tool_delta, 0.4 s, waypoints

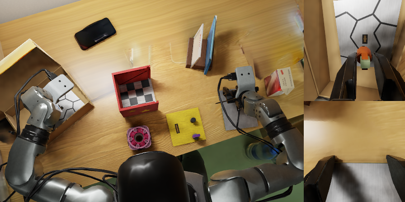R 270 930 224, -7 85 52, 99 0 13, 61. L -293 864 153, -5 99 10, 72 10 -69, 17. Camera 942, 0 98 19, 100 0 0

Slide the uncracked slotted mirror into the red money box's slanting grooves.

R501503505501503502501 L500500500500500500483
